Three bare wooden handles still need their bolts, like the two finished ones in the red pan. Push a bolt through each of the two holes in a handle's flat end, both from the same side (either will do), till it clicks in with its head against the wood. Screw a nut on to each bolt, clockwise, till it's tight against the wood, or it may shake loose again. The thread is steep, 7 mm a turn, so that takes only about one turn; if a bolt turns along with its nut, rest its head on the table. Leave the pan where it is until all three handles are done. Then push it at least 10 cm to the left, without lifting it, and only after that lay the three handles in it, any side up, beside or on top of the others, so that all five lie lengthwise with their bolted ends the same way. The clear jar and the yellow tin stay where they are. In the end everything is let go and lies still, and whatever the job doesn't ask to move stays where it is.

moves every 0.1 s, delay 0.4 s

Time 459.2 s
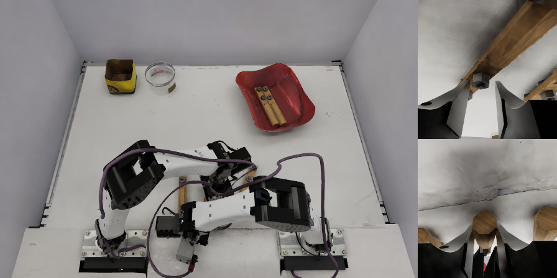C561 R493745315510596526404502529027 L501742340499600501404499473038

L500485496
L501469496
L501472497499492500500
L502476498499484499500
L502483498500463498500
L500487497500445498500
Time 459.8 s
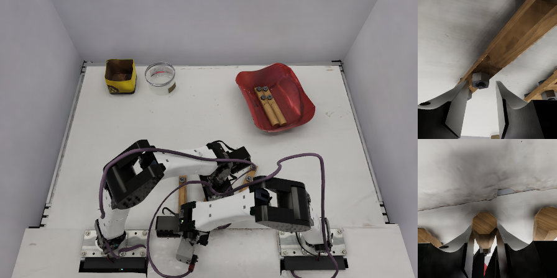C561 R493745315510596526404502529027 L500742340498600500404498473038

L501490498500432498500
L501495497499424499500
L498498495498421500500
L497498495498419500500
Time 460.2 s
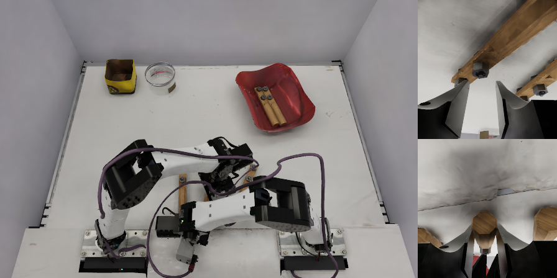C561 R493745315510596526404502529027 L500737340499600501412499452038

L497496496498418500500
L498495497499417499500
L500495496499417499500
L502496496499417499500
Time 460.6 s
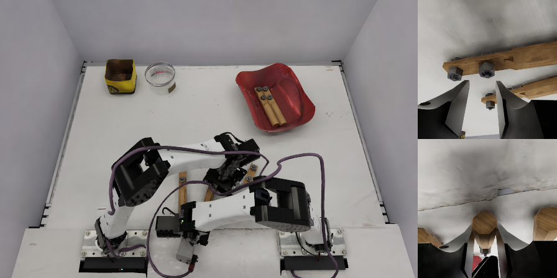C561 R493745315510596526404502529027 L501738340499600501462501407038

L504495497499418499500
L506496498500418499500
L507496498500418499500
L507496499500418499500
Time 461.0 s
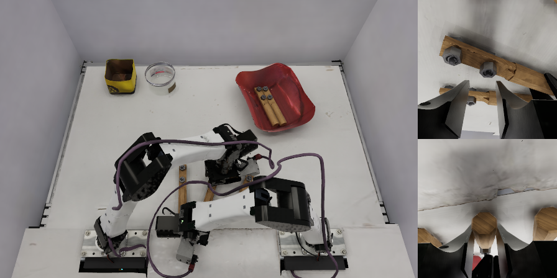C561 R493745315510596526404502529027 L499738340498600501536502407038

L505496498501418499500
L506494500502417498500
L508491504504417498500
L508490508505417498500
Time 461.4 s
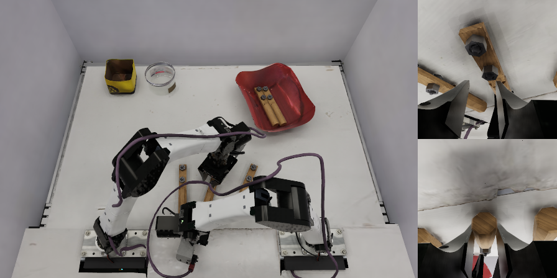C561 R493745315510596526404502529027 L499738340497600500590503456038

L508490510505417498500
L507491512506417499500
L504493513505429499500
L501495513505443500500
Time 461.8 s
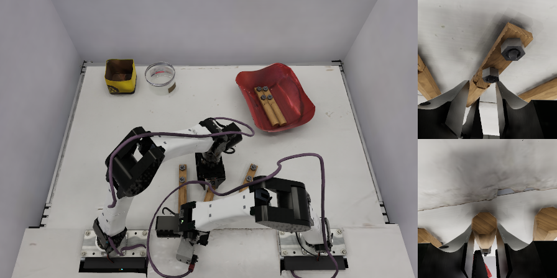C561 R493745315510596526404502529027 L498740336496600496596505528038

L499499512504462500500
L498501510504477501500
L497503508504487501500
L498500507504492500500
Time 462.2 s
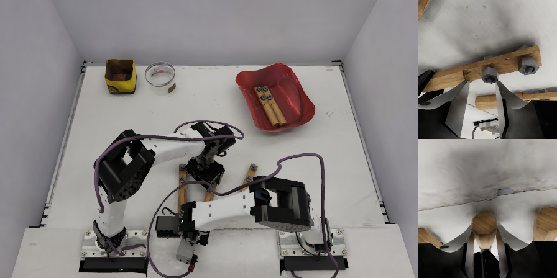C561 R493745315510596526404502529027 L500739336499600496558504581038

L500499508504495500500
L502498509503496500500
L502497508503497500500
L501497507503497500500
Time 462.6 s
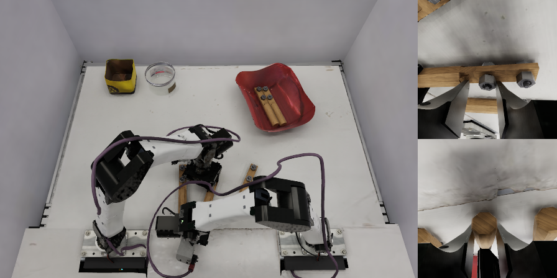C561 R493745315510596526404502529027 L499741337498600496543504590038

L501497507503497500500
L501497507503498500500
L501497507503498500500
L500497506502498500500
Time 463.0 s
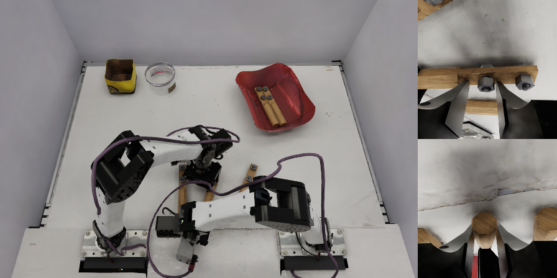C561 R493745315510596526404502529027 L499741337498600497542504591038

L500497506
L501497505
L501497504
L502497503
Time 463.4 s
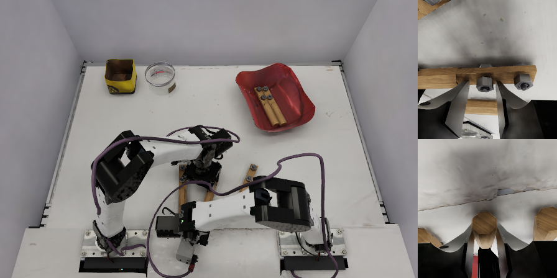C561 R493745315510596526404502529027 L499741338498600498542503591038

L502497503
L502497502
L502497502
L502498501
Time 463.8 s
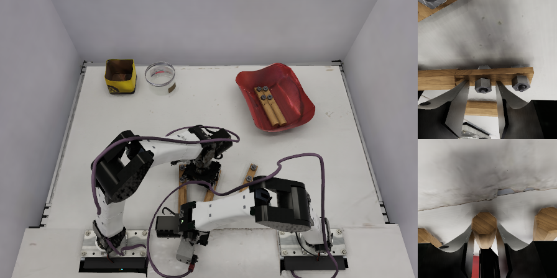C561 R493745315510596526404502529027 L499742339498600498540502591038

hold
hold
hold
hold
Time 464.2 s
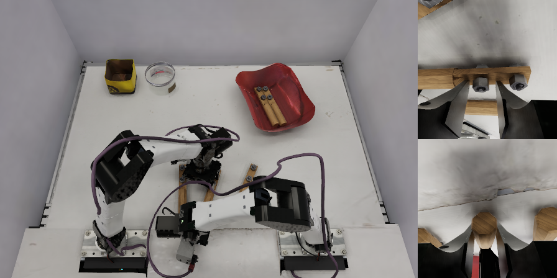C561 R493745315510596526404502529027 L500741339498600499540502592038

L499500499500500501462
L499500499500500500462
L500500499500500500476
L500500499500500500481
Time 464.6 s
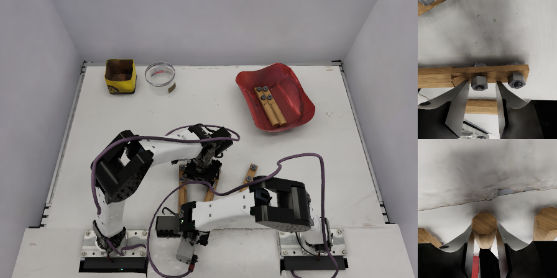C561 R493745315510596526404502529027 L500741339499600499540501592038

L500500499500500500481
L500500500500500500481
L498506498500508500490
L496511496500516500490
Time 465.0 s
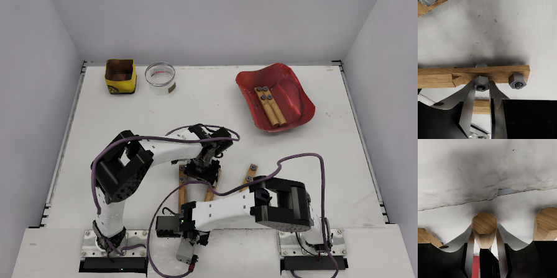C561 R493745315510596526404502529027 L500741339498600499540502592020

L496511497500538500490
L496511497500557501490
L496511498499571501490
L496511498499579502490
L495511497499582502490
L495511496499584503490
L495511496500585503490
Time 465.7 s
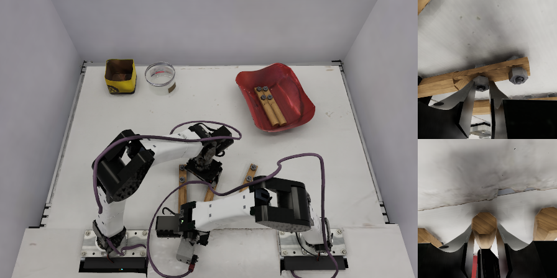C561 R494745315510596526404502529027 L500741340500600501572500569020

L494511497500586503490
L494511497500586503490
L493511498500586504490
L493511498500586504490
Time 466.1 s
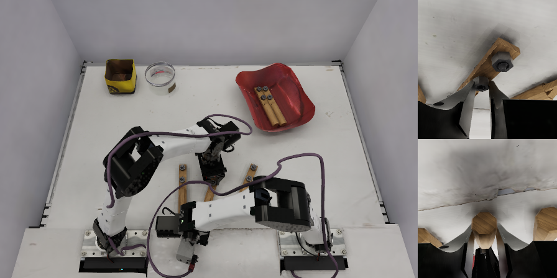C561 R494745315510596525404502529027 L501741340501600501600499503020

L493511498499586505490
L493511498499579505490
L493511499499571505490
L493511499499563505490
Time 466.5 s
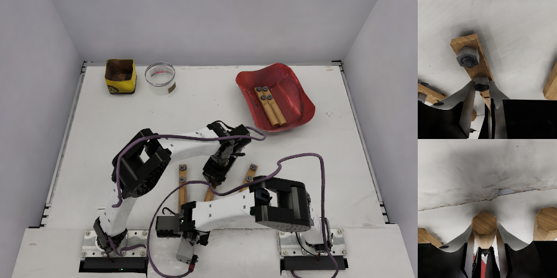C561 R494745315510596525404502529027 L502741340503600502573499432020

L492511498499558505490
L493511498499555504490
L493511498499554503490
L493511498499553503490
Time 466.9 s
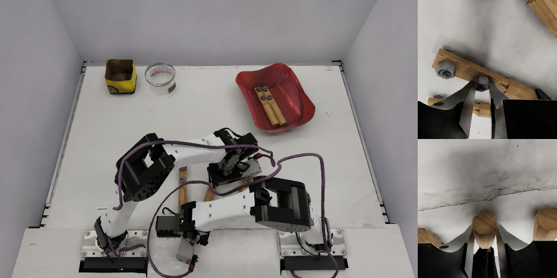C561 R494745315510596525404502529027 L503742339503600501513501401020

L493511498499553503490
L493511499500553503490
L500500500500500500490
L500500500500500500490
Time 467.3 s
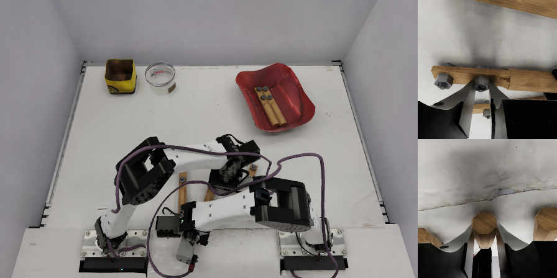C561 R494745315510596525404502529027 L502742338502600500466501406020

L500500500500494500490
hold
hold
L496504499499507502490
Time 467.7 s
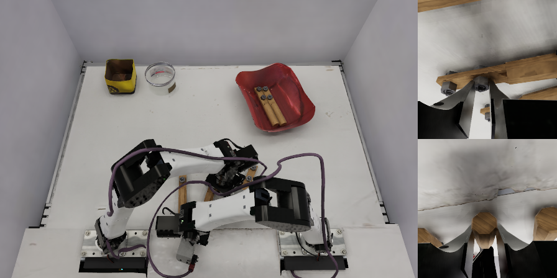C561 R494745315510596525404502529027 L502741338502600500446502416020

L494507499498514503490
L493508499498515503490
L493508499498526503490
L493508499499535503490
L493509499500544503490
L493509499500549502490
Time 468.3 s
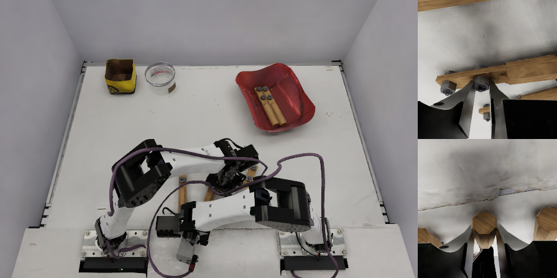C561 R494745315510596525404502529027 L502742338502600500442501419020

L500500500500500500490
L500500500500500500490
L500500500500494500490
hold
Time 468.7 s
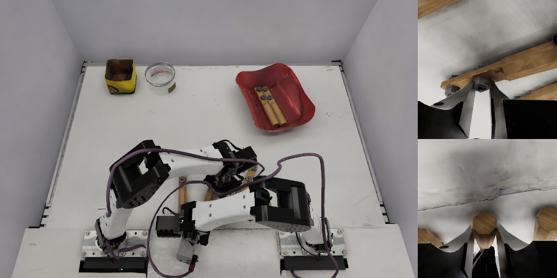C561 R494745315510596525404502529027 L502742337502600499421501439020

hold
R499500500500501500519 L500500500500500500516
R499500500500501500519 L500500500500500500516
R499500500500500500518 L500500500500500500515
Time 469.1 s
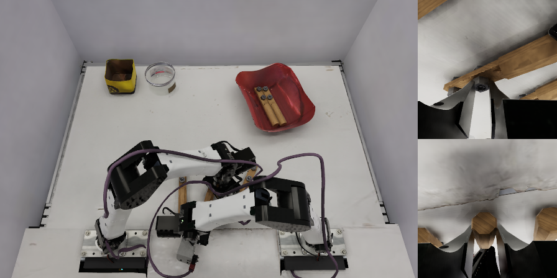C561 R494745315510596525404502529027 L502742337502600499420501440020

R496497506504499501500
R493496509506499502500
R493496509506499502500
R493496508505499502500
R493497507504499502500 L500486499
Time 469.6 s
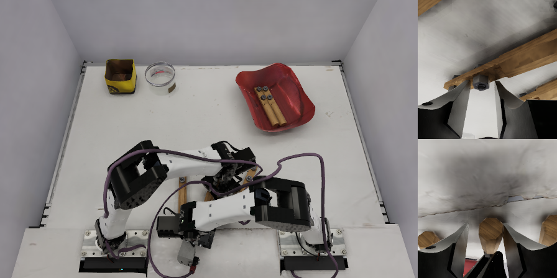C561 R495746312512597520405506530045 L502741338501600500420501440035

R493498505503499502500 L500471499
R494498503502499502500 L493462500499496500500
R494498501 L485457500499492499500
R495498500 L470467499499484500500
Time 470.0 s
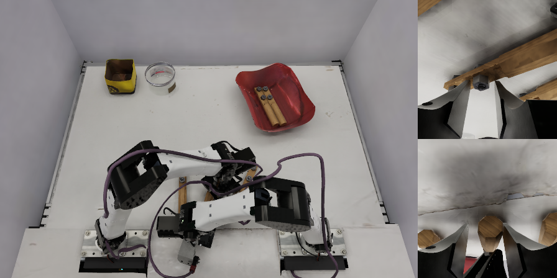C561 R495746314512597523405505530045 L502741338501600500420501440035

R496499500 L460479499498478501500
R497499499 L455491498498474502500
R497499499 L451500495496472503500
R498499499 L452502494496471503500
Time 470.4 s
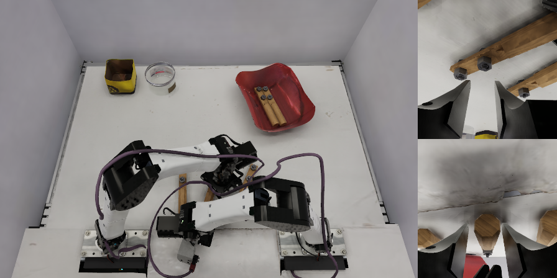C561 R495745314511596525405503530045 L500731339503600501424503435035

L454501496497471502500
L456500496498471501500
L456500496498471501500
R500485499 L457501496498471501500
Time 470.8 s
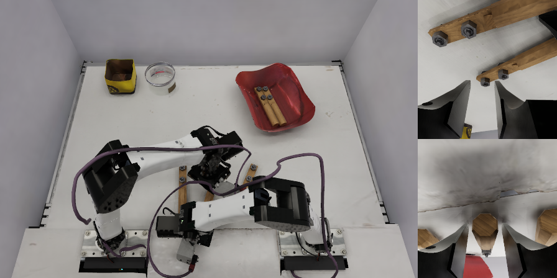C561 R494745315510596525405502530045 L488728340502600501443502418035

R500470500 L458501496498471501500
R502457501 L458502496498471501500
R506447503 L458502495498471501500
R515443508500507503500 L458501495498472501500
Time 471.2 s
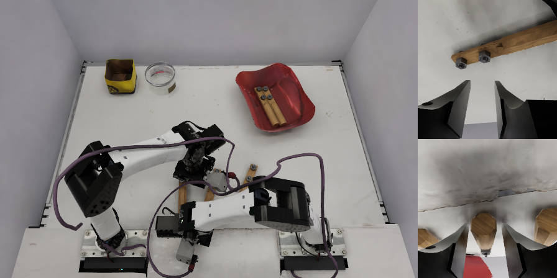C561 R494745315510596525405502530045 L475726341502600501469502405035

R522444513500514506500 L458501495498472501500
R529450519500520508500 L458502495497472502500
R532454522500523509500 L457502494497472502500
R532458521500524510500 L457503493497472502500
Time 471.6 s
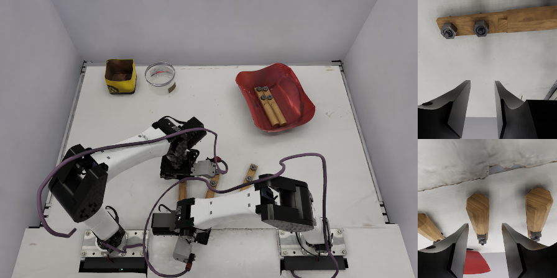C561 R492735315509596525404501529045 L463726342502600502499502400035

R533461520500525510500 L458503493497473502500
R535465520500525510500 L459502493497473502500
R536469522500525510500 L459502494497473501500
R538474523499525510500 L459503493497473501500
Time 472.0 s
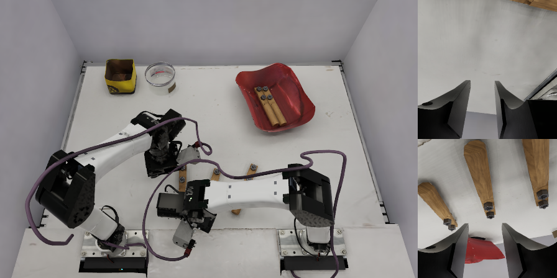C561 R498721323504597525412492546045 L451725344502600502528502404035

R539478524499525510500 L459503492496473501500
R541485524499525510500 L461503492496474501500
R542491524499524510500 L461503492496474501500
R541497524499524510500 L462503493497474501500
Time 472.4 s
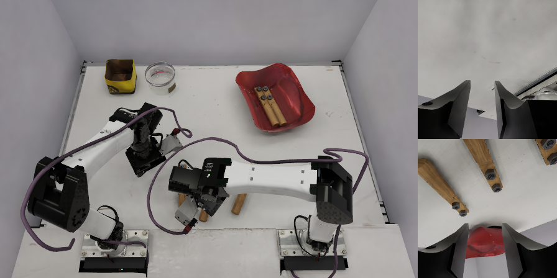C561 R505711332499596526426482565045 L438724345501600503555502416035

R538500524499523511500 L462502494497474501500
R534501526500523513500 L475502494497482501500
R532502526500523514500 L488502495497491500500
R530501527501523514500 L498502496498498500500
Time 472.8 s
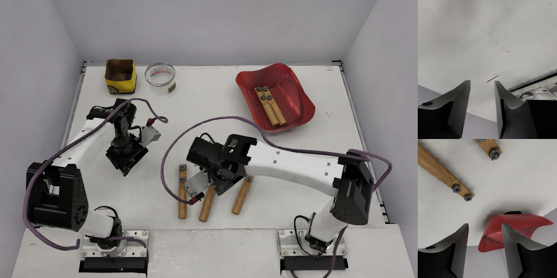C561 R518706342498596528445476580045 L425724345500600502577501436035

R528501528501522515500 L501502497
R527501528502522515500 L501502498
R527502528502522515500 L501502498
R527501528502522515500 L501502498
